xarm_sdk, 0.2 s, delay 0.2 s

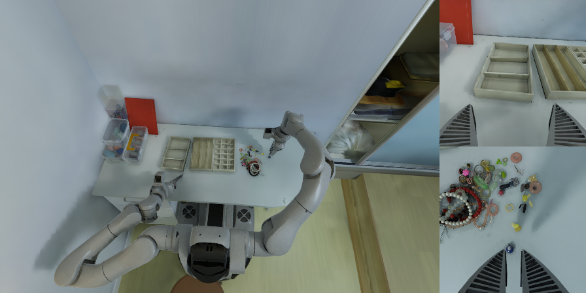R 574 -309 56, 6 9 -99, 98 -17 4, 22. L 374 258 68, 78 -4 -63, 0 -100 7, 119. Camera -165 -32 1220, 55 2 -84, 6 -100 1
right.set_servo_cartesian([574.0, -309.5, 56.3, 177.6, -5.8, 80.3])
right.set_gripper_position(158)
left.set_servo_cartesian([373.8, 258.2, 68.4, 174.0, -51.0, 4.7])
left.set_gripper_position(844)

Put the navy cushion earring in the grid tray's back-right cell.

right.set_servo_cartesian([573.2, -307.8, 53.2, 180.1, 0.1, 88.1])
right.set_gripper_position(155)
